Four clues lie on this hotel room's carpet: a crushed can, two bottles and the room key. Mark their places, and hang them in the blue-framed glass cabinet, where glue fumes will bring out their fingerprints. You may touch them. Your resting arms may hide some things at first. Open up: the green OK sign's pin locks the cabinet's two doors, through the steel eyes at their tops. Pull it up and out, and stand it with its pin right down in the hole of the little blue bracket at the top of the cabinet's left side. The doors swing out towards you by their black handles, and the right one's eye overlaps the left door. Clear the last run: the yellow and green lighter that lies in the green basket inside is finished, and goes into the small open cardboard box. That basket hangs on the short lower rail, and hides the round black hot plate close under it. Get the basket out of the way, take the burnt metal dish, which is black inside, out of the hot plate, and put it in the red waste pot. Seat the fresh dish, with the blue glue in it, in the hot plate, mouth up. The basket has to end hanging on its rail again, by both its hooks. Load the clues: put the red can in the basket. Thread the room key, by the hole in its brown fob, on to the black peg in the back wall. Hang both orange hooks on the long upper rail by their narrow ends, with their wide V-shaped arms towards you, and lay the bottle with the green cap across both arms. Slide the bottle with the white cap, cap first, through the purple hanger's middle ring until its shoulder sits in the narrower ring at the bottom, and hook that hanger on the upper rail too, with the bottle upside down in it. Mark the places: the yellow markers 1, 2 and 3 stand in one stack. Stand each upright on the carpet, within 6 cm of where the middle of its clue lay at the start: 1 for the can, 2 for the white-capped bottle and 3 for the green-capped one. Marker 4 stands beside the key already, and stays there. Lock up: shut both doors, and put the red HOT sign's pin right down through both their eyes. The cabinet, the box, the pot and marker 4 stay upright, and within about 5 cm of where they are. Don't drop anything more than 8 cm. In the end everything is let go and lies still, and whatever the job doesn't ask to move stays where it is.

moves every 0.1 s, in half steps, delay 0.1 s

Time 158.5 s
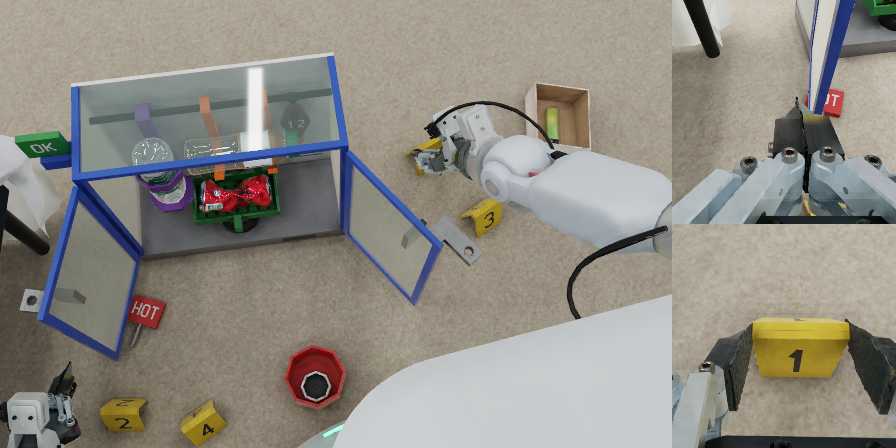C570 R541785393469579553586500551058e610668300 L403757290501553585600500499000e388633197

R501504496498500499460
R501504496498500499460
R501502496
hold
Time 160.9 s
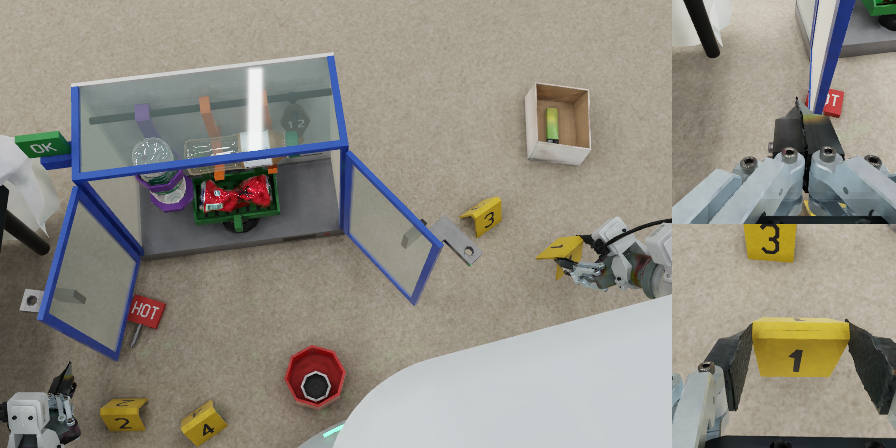C570 R598774334460578548577500564058e653634270 L403757290501553585600500499000e388633197

R544566460499496496490
R512552485e490546491
R507542496e492540490
R502520507500502500518
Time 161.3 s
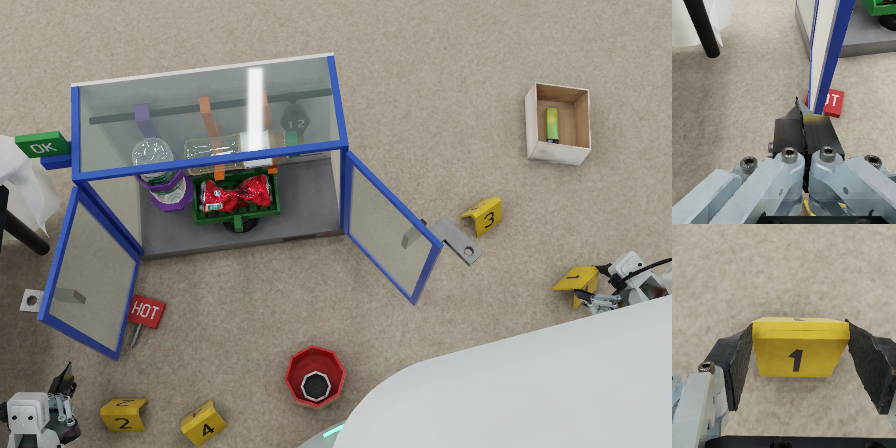C570 R604785329460579546575499566058e652639269 L403757290501553585600500499000e388633197

R500504506500502500518
R501500504500500500516
R499498504502500501506
R499498504
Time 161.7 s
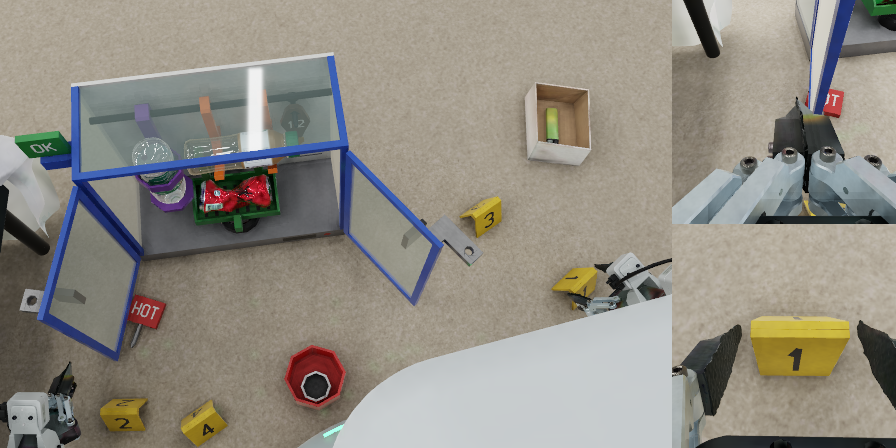C570 R604786329461579546576500565074e652641268 L403757290501553585600500499000e388633197

hold
R497500503
hold
hold
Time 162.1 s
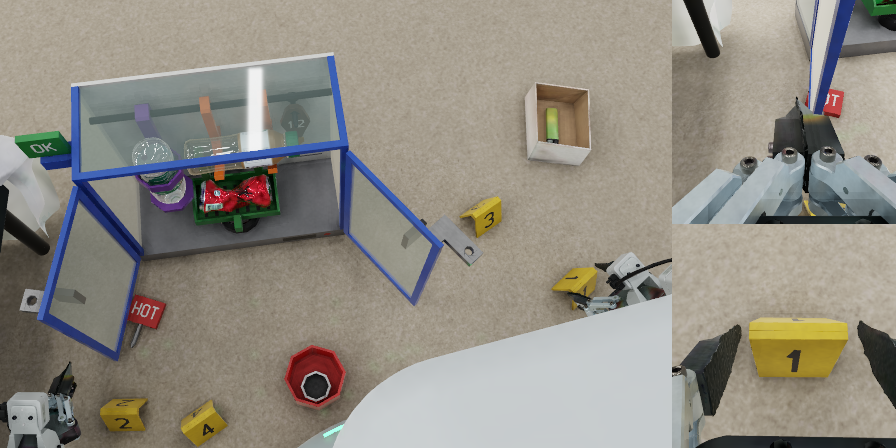C570 R603786329460579547576499565074e652641268 L403757290501553585600500499000e388633198

hold
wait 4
R506476493 L502500525
R511454489 L501500552
R490436483501494504460 L525496562
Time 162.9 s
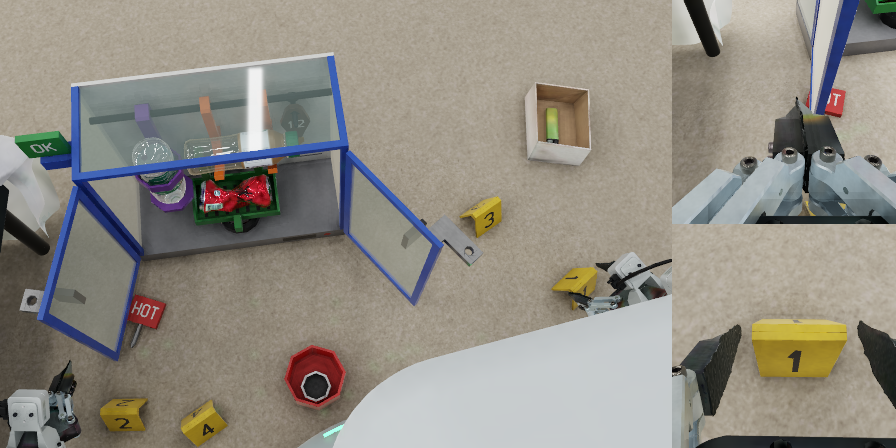C570 R605781328461579547576499565074e653638268 L403758294501554584600501499000e388634198

R461432482504490507460 L546494553
R412442481507482512460 L587498531501502498500
R380456485510478517460 L609496516
R362460490511474520466 L627496521501506496500e513544499
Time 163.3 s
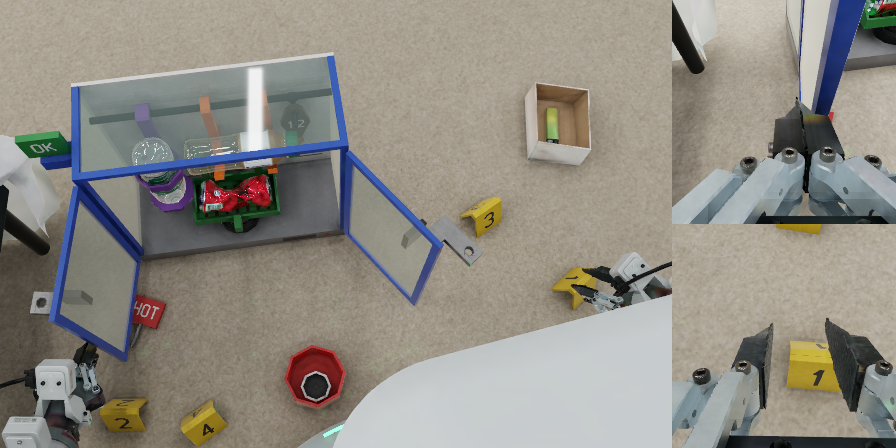C570 R591770325450574545568501574022e655632267 L416757301500553585600502499000e389639201

R363460493512474518478 L625498529499506498500e516552500
R365460493512476518500 L610496546
R363460493511476520500 L607496557503502497500
R367460494514476518500e486546496 L594494574
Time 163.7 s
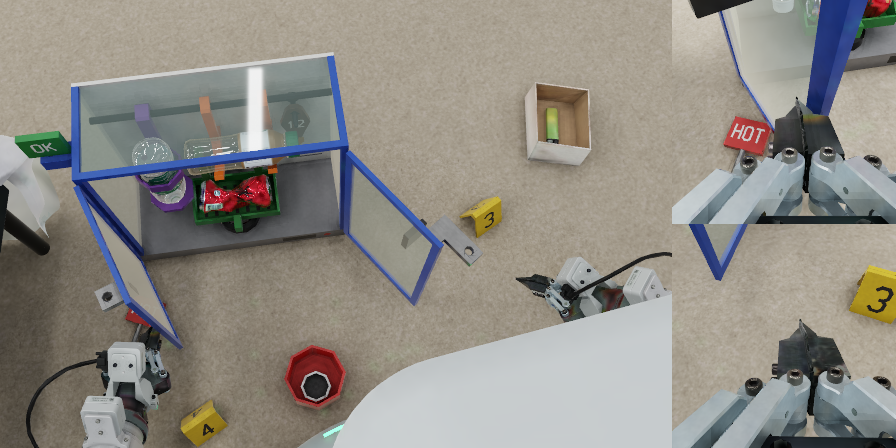C570 R564763323434563541553501585000e653638268 L438758308502554584600501496000e392649203

R369460494514474518500e485550496 L581494585502504499500
R387472503507482512500 L560492588
R405482516504490507500 L543494582
R429486525503496505500 L527496577500502500500e523540529
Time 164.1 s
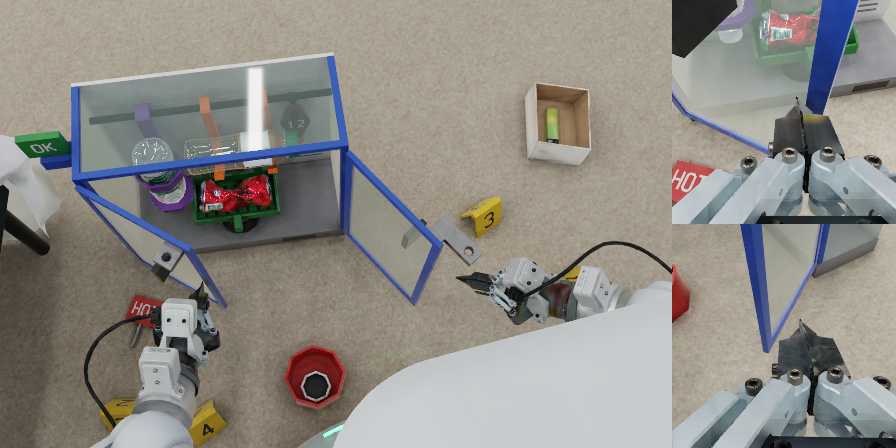C570 R542758324424555535542500591000e650647269 L451758324505554584600500494000e397660211

R449492522 L521496576e524538527
R476498512 L512494571
R490498506 L509498567
L504496557
